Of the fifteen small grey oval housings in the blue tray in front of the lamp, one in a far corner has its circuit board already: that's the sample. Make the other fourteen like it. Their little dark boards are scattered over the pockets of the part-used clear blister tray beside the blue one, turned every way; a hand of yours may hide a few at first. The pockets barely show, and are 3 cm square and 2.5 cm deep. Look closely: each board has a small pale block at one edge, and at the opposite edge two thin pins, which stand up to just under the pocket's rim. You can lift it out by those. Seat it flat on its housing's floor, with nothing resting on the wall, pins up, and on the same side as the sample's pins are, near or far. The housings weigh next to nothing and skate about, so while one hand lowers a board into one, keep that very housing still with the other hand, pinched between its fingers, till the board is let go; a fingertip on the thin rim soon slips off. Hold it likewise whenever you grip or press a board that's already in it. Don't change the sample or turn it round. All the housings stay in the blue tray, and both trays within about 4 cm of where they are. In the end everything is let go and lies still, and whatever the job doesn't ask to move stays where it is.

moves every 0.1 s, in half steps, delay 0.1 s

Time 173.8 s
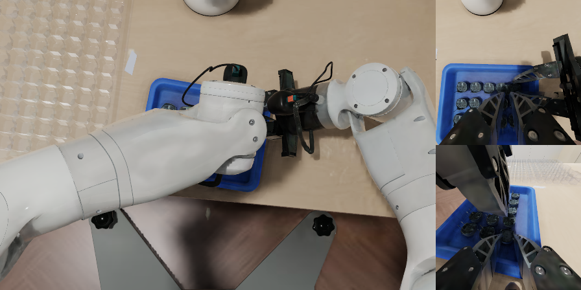C579 R514715299424565499498500600025e571642229 L509705299505597526599498485008e441615248

L512508497
L512510497
L512510497
L512510495
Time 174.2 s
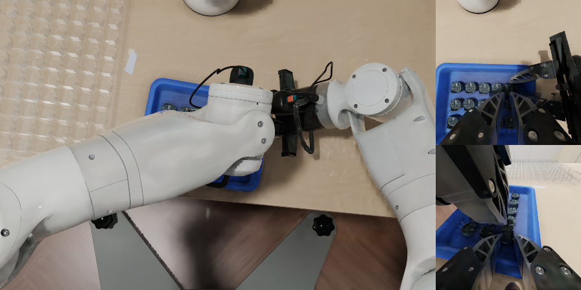C579 R514715299424565499498500600025e571642229 L512706298505597525599498485008e443616249

L510512497
L506514498
L504514498
L502514498
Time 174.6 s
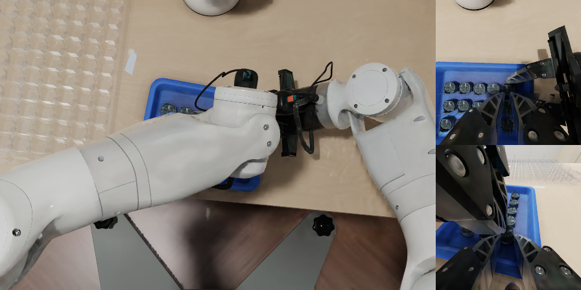C579 R514715299424565499498500600025e571642229 L513709298505597525599498485008e445618248

L502514498
L502512500
L502510500
L502504500
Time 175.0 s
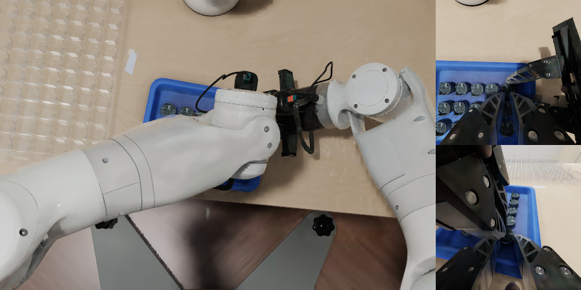C579 R514715299424565499498500600025e571642229 L513711298506597526599498486008e446619248

L502502500
L506502498
L510502497
L506504498
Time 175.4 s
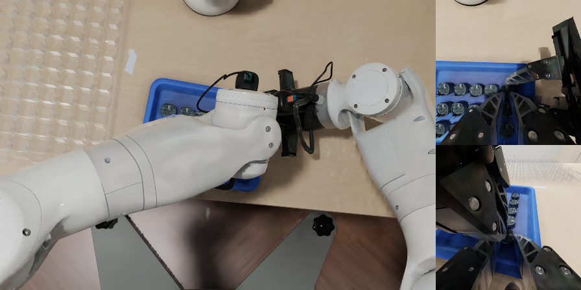C579 R514715299424565499498500600025e571642229 L514711298505597526599498485008e446619248

L502504498
L500504498
L500504498
hold
hold
hold
L500500500
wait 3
L500500500500500500506
